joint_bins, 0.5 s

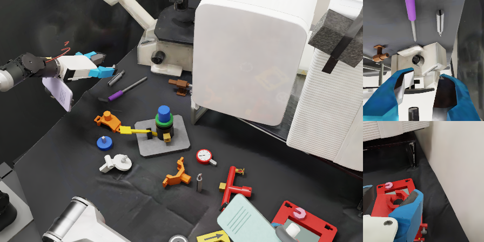R joints -82 53 -48 58 66 56, 241 -474 247, 79 -37 -49, -38 -92 9, 66. L joints 14 96 -69 -40 27 13, 541 273 144, 81 -14 -57, 21 97 6, 38. Camera -191 -482 1119, 53 34 -78, 54 -84 0

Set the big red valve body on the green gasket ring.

125 129 135 132 127 124 126 128 128 128 128 128 128 74
